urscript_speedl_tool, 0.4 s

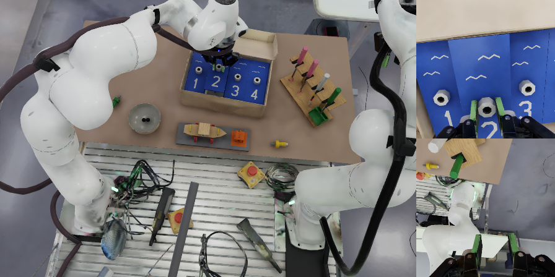R 541 771 554, 8 87 -48, 98 2 20, 41. L 55 1009 692, 0 100 0, 98 1 -20, 25. Camera 1162, 1 93 37, 100 -1 0

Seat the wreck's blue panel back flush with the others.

speedl(in_tool([0.000, 0.000, 0.000, 0.00, 0.00, 0.00]), a=5) # right
rq_move(131) # right
speedl(in_tool([0.000, -0.002, 0.025, -0.01, 0.00, -0.02]), a=5) # left
rq_move(255) # left
